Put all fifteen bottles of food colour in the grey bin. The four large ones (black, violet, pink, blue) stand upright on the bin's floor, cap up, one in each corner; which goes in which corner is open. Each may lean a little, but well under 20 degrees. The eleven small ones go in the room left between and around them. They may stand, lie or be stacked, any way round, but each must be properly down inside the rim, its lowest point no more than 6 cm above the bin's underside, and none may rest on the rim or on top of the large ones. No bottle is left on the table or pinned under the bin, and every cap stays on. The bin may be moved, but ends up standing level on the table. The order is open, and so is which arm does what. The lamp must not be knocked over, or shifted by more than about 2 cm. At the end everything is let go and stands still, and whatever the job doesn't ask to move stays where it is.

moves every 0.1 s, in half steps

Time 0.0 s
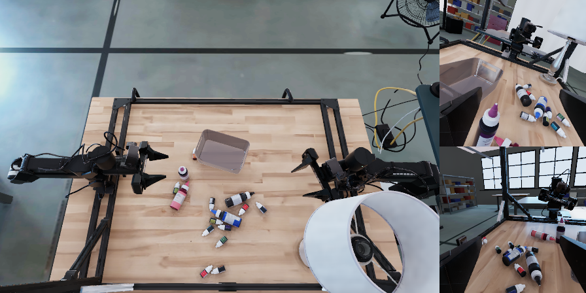C566 R562701309406494468467505594080 L455707326600509503506468405080

R489500498
R475500496
R457510499504500492500
R442520502510500483500
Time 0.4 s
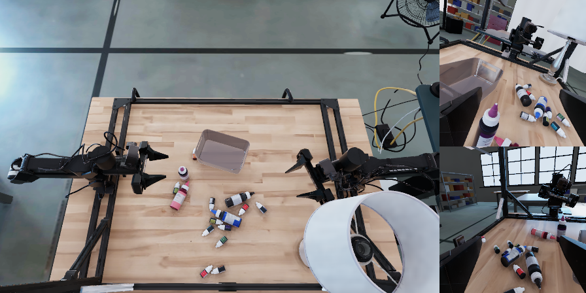C566 R556703308405499468468506595080 L455707326600509503506468405080

R428552510522496452475
R417582515531494426475
R415608519534494417474
R415618519533494422488
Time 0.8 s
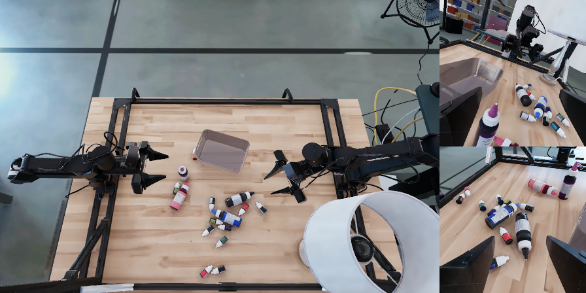C566 R539722311419550470467503594049 L455707326600509503506468405080

R435594509519496454493
R457576501507498483500
R480540497
R494514499
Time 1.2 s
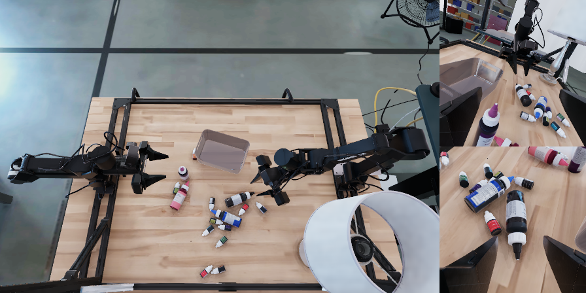C566 R531734312427563472466502594046 L455707326600509503506468405080

R502504499
hold
hold
R492518496
R485536493
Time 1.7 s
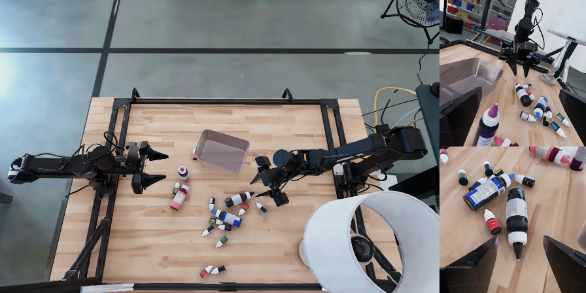C566 R531736311428563472465502594046 L455707326600509503506468405080

R479552491
R477558489
R481546491
R487530495
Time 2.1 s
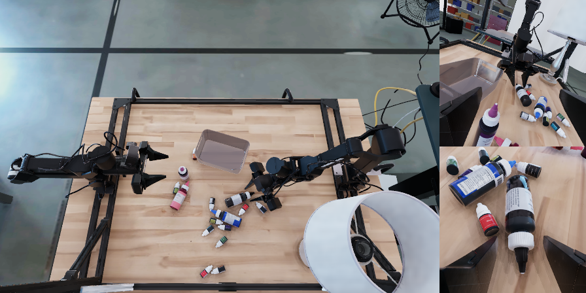C566 R527746310428563472465502594046 L455707326600509503506468405080

R493516497500500500468
R496506498500500500468
R499502498500500500480
R499502498500500500488
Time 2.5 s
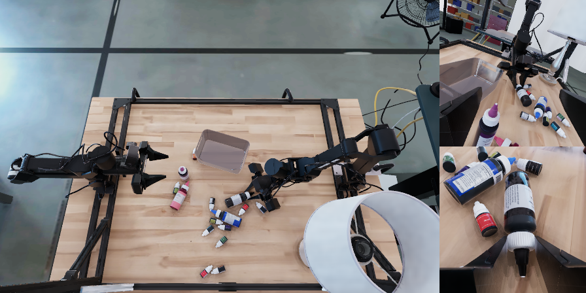C566 R526747309428563472465502594027 L455707326600509503506468405080

R500502500500500497488
R501502502500500497488
hold
hold
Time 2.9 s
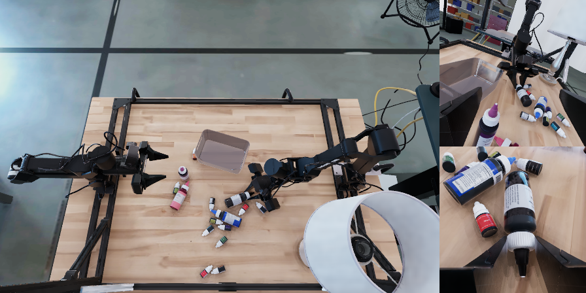C566 R526747309428564472465502594027 L455707326600509503506468405080

hold
R503478508501500502490
R507458513504500502490
R504428537520496503490
R497406558533494506490
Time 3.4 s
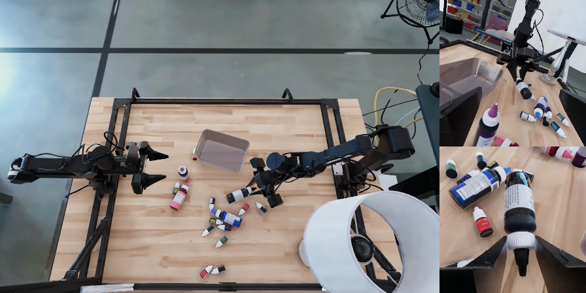C566 R527738314428565476464494593027 L455707326600509503506468405080

R495402575557488501490
R494408578574484494490
R494418581583480485490
R494426578581478479490
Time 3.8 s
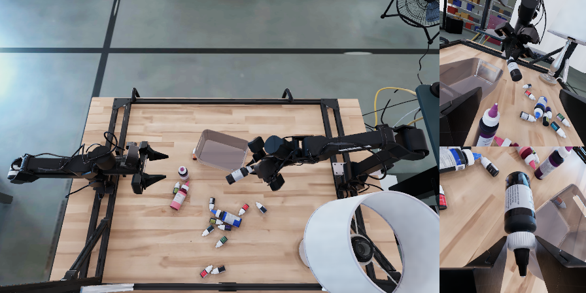C566 R526722330435576503450454574027 L455707326600509503506468405080

R494440573575476471490
R493452569570476464490
R494470551552482470490
R496484535537486476490
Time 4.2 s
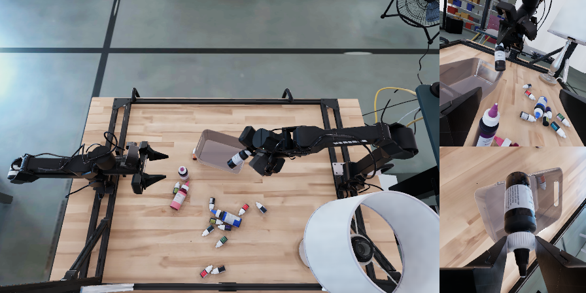C566 R526715342450582528429442541027 L455707326600509503506468405080

R497494517518492487490
R498494504505496497490
R498496501
R497496500
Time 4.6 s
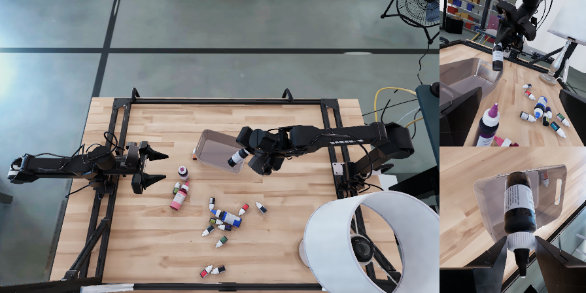C566 R525715343452582531426444536027 L455707326600509503506468405080

R498496501
R500496500
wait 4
R494500516502500499490
R492498533
R490502541511496492490
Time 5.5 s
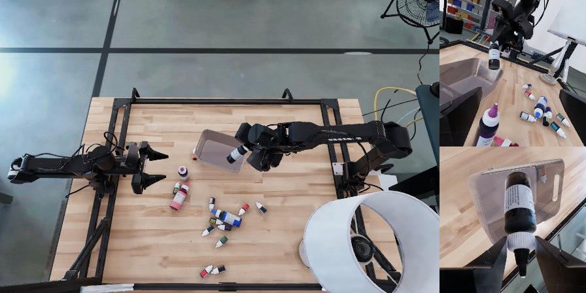C566 R524714348453582531426444536027 L455707326600509503506468405080

R492510537519492482490
R494516529533484464490
R495518523544478451490
R497524520547474439490
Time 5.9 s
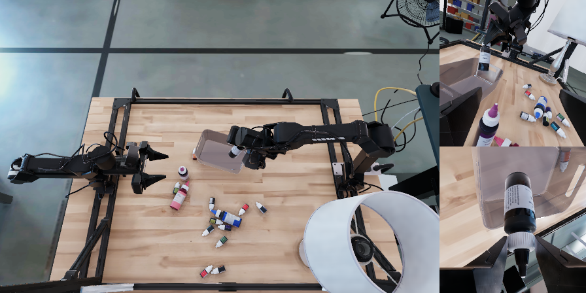C566 R523718353470583546409460513027 L455707326600509503506468405080

R496528518547474435490
R497530512535480443490
R497530510526484454490
R497534507513490473490
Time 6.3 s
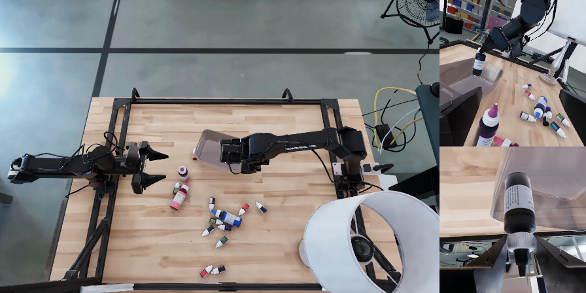C566 R523723356492578562400493495027 L455707326600509503506468405080

R499542506507496485490
R500536503503498493490
R501526502
R500512500500500500514
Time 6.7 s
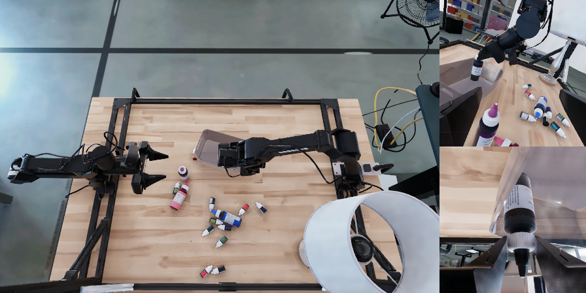C566 R523729356494577563400498493027 L455707326600509503506468405080

R500506500500500500512
R501502502502500499509
R502502503
hold
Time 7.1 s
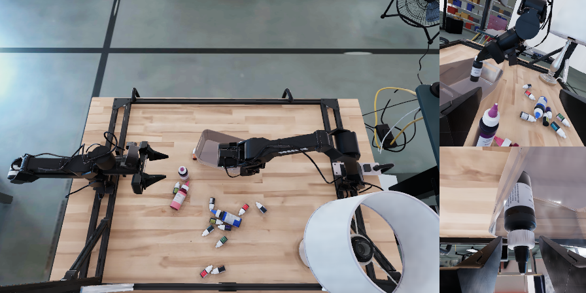C566 R523730357494577563400498493037 L455707326600509503506468405080

hold
hold
R506480491499502506500 L507484513501500502500
R513460481498504511500 L512466523503502505500
R523454477495514531500 L513472522512508523500
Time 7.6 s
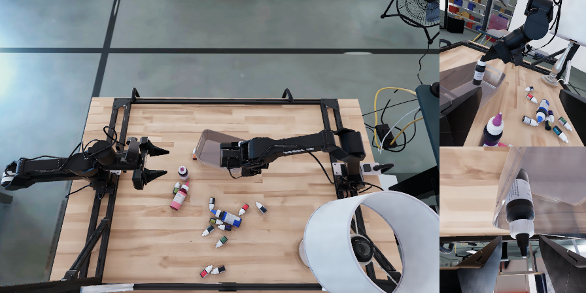C566 R525725354491577563400492496037 L457703329599513503507470405080

R531464478490522549500 L510490515523514543500
R530472481483532569500 L511508509531522561478
R529476482475536579500 L510518507536528575478
R529480482469536581500 L508526504534536579475
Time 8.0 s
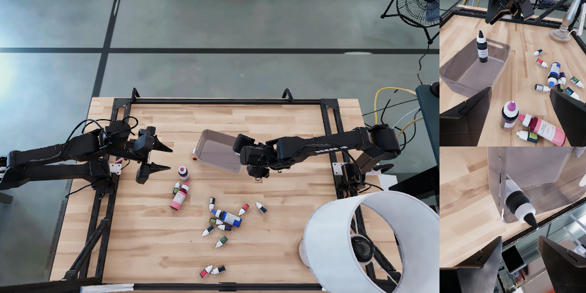C566 R530719350468575558417449521037 L459704331584555495499492400057

R529480482464536580500 L508528504531540578487
R532480482457534577500 L508534504523536563492
R534480483453532575500 L508534501515530548500
R534480483446530573500 L513542501507516527500
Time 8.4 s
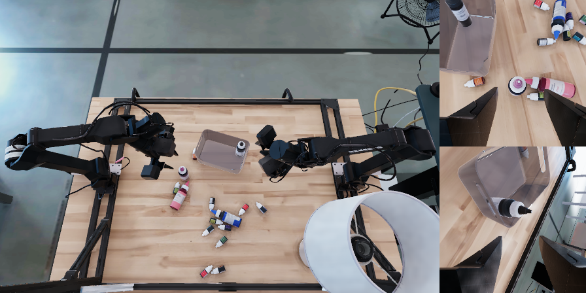C566 R536715346442566547461426555037 L461712332551585489477501403046

R535480480442526571500 L514550500504506512500
R535480480437524567500 L509534499
R535480480435520564500 L503512498
R536480482430516560500
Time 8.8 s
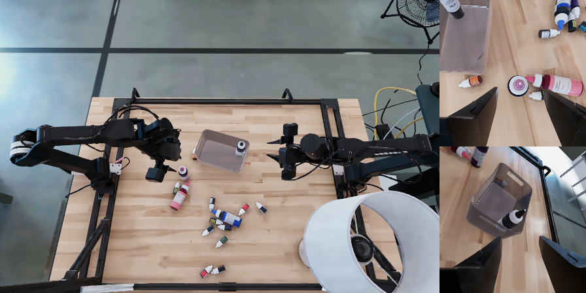C566 R542710342420551533504450587037 L463717331549587489475501403046

R536482479426512558500
R541482475432508546500
R546482475441504537500
R552490473462502522500
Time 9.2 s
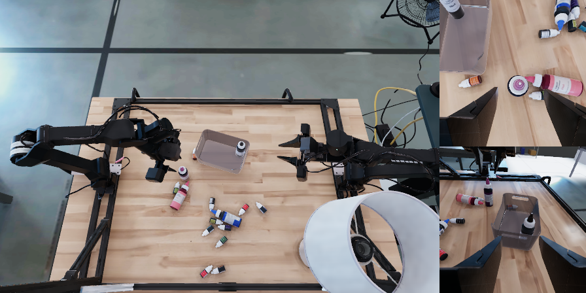C566 R551705338408535518518496598037 L463717331549587489475501403046

R556496472478502511500
R534498483492500503500
R511500495
hold
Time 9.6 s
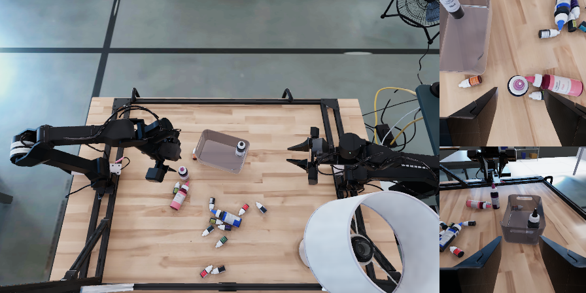C566 R556704335407533517519503598037 L463717331549587489475501403046

hold
hold
hold
L506516501
L510532500
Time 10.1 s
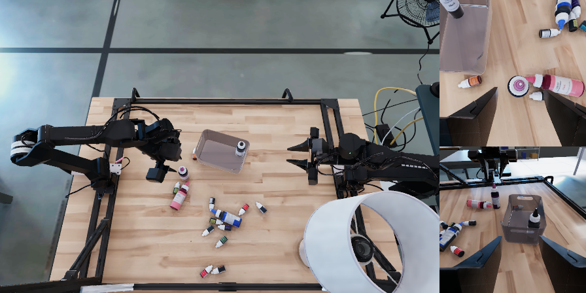C566 R556704335407533516518503598037 L463719331549587489475501403046

L512546496
L514550495
L510542497
L509530499
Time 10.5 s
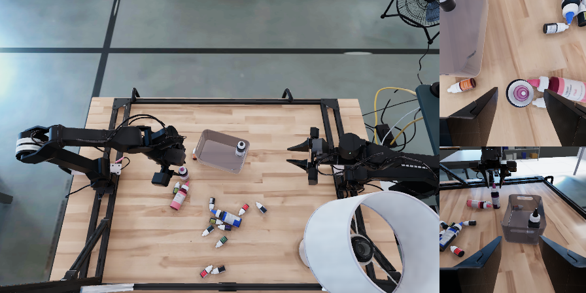C566 R556704335407533516518503598037 L466727331549587489475502403046

L504516499500502500468
L502510499498502501468
L499504498498500501480
L500502500501500502488
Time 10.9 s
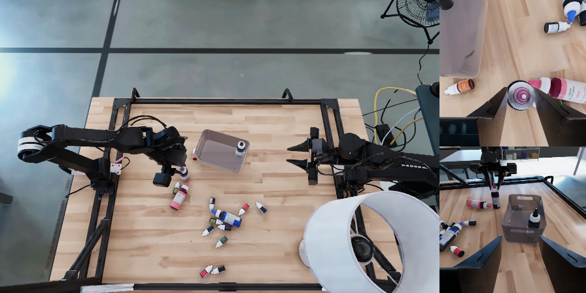C566 R556704335407533516518503598037 L466728331549587488475501403027

L498502501501500502488
L500502500500500500488
hold
L497504500
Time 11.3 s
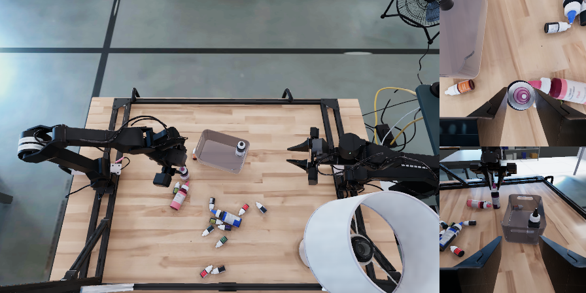C566 R556704335407533516518503598037 L466728331549587489475501403027

hold
hold
L506476501
L511452502
L553426506499500496490
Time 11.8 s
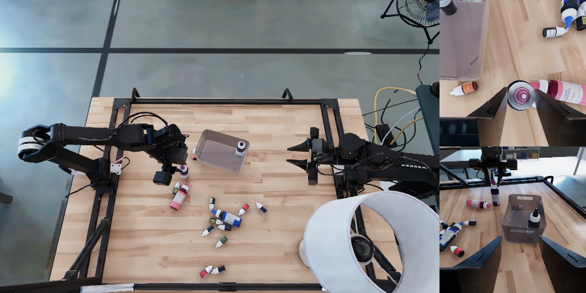C566 R556704335407533516518503598037 L468723331548587488475501403027

L586418510
L610426517501500494490
L617440522
L597464526505500497490
